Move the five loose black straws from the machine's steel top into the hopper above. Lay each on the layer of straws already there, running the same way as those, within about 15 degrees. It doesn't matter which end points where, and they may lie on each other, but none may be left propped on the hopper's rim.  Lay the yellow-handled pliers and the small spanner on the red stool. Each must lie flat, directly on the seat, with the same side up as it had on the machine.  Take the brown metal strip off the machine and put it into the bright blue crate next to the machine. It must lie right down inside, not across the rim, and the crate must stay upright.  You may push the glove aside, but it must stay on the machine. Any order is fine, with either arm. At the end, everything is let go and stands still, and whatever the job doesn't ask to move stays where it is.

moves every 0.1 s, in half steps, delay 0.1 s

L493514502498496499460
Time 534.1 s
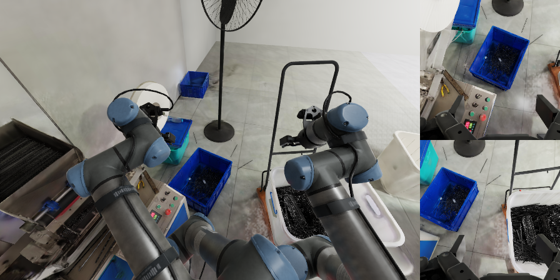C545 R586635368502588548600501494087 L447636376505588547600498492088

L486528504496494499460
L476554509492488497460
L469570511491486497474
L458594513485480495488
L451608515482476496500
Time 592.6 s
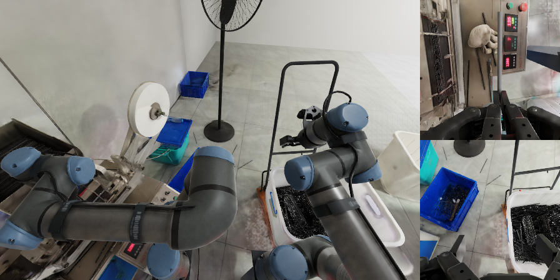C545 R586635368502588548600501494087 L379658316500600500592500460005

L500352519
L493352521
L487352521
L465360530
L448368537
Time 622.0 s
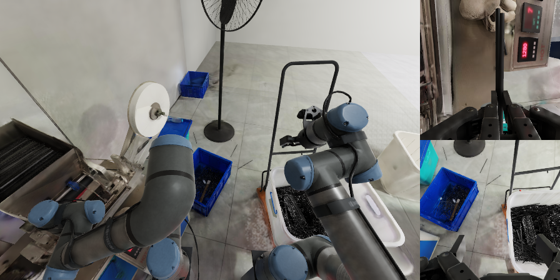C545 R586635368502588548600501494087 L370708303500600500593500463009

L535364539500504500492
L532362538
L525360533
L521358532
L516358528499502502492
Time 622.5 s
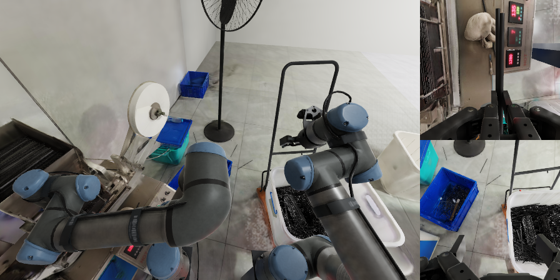C545 R586635368502588548600501494087 L377680311501600500592499462009

L512358527
L507356523
L503356524
L501358523
L499358523
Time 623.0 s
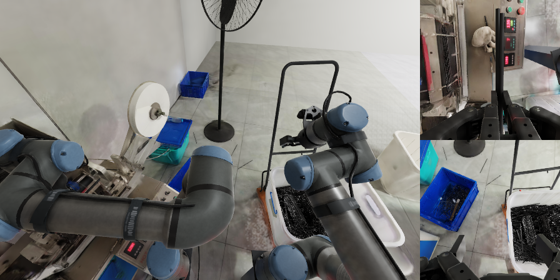C545 R586635368502588548600501494087 L379644317500600500592500461009

L487360527
L475362532
L448378542
L429390548
L401420556
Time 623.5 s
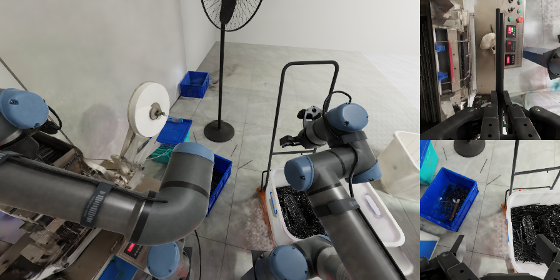C545 R586635368502588548600501494087 L372616324500600500592500461009

L388438558
L375468558
L372482556
L372508555
L377522554
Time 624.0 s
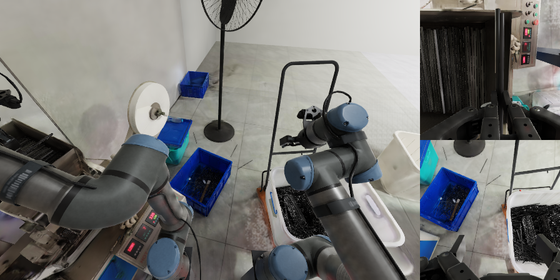C545 R586635368502588548600501494087 L342606338500600500592500461009

L404558542
L424580532
L460600518
L477602511
L497596503
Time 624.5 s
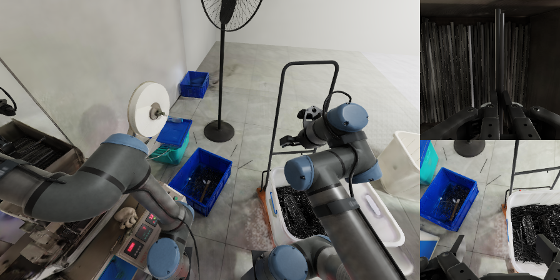C545 R586635368502588548600501494087 L327622345500600500592500461009

L500584500
L502568501
L502558501
L502538501
L502528501
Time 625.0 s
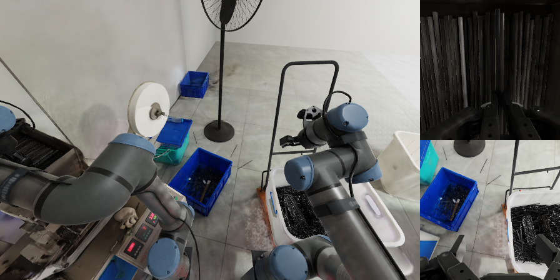C545 R586635368502588548600501494087 L326641345500600500592500461009

L502512501
L502504501
hold
hold
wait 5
L500500500500500500518
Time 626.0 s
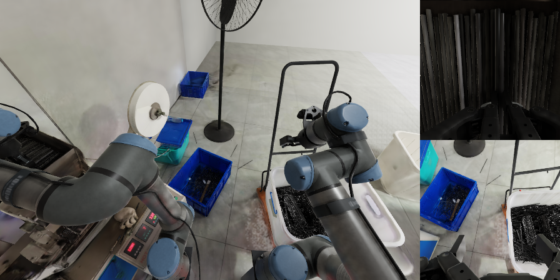C545 R586635368502588548600501494087 L327642345500600500592500461009

L500500500500500500518
L500498500500500500518
L500498500500500500508
L500480500
L500464500
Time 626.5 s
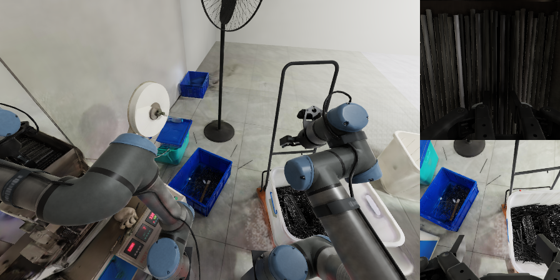C545 R586635368502588548600501494087 L327642345500600500592500461027

L500434500
L500420500
L513392494
L527380488
L564390471
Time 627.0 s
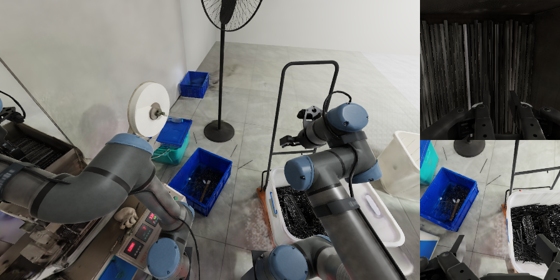C545 R586635368502588548600501494087 L329620344500600500592500461027

L594414458
L624454444
L633476441
L637506442
L638518447
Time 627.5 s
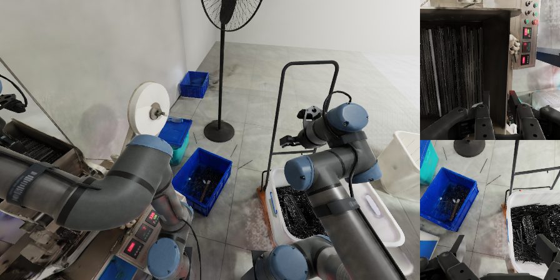C545 R586635368502588548600501494087 L356609333500600500592500461027

L630550459
L622570469
L598602490
L579618503
L552636521
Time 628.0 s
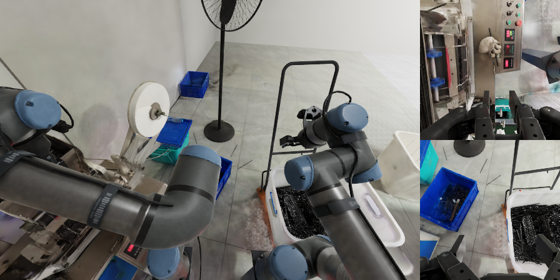C545 R586635368502588548600501494087 L382627328500600500592500461027

L537640529
L524644535
L520644536
L517644537
L517644537
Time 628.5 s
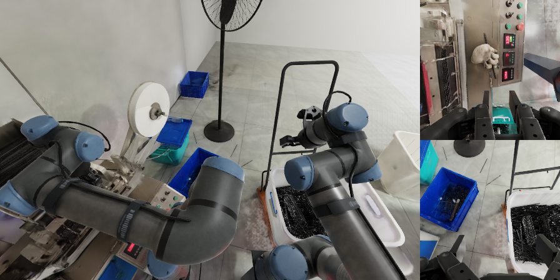C545 R586635368502588548600501494087 L388660335500600500592500461027

L515644539501498498500
L512646540501496498500
L508646545501492498500
L506646546500488500500
L499642548500484500500
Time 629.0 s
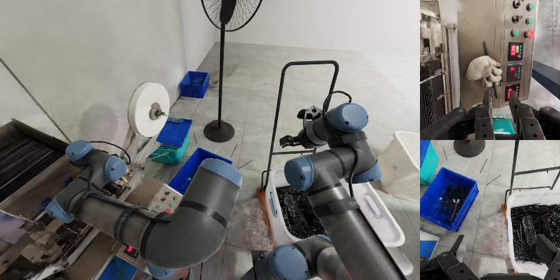C545 R586635368502588548600501494087 L390693345500600500594500465027

L497638547500484500500
L494622544498484499500
L493610540498484499500
L492588531500486500500
L494574525501488498500
